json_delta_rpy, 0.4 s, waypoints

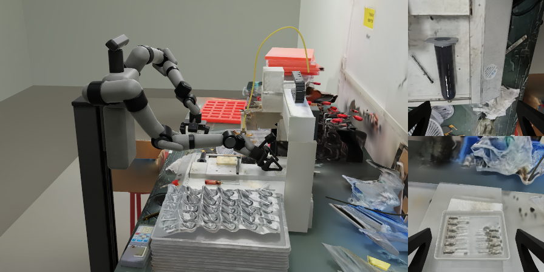R 668 12 207, 87 11 -48, 13 -99 -1, 90. L 285 174 243, -5 -1 -100, -100 0 5, 89. Camera 532 -1752 972, -10 93 -34, 99 10 0

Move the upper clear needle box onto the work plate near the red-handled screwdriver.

{"right": {"position": {"x": 13.1, "y": 1.4, "z": -7.7}, "rotation": {"roll": -0.1, "pitch": 0.4, "yaw": 0.3}, "grip": 0.99}, "left": {"position": {"x": 0.0, "y": -2.0, "z": 1.0}}}
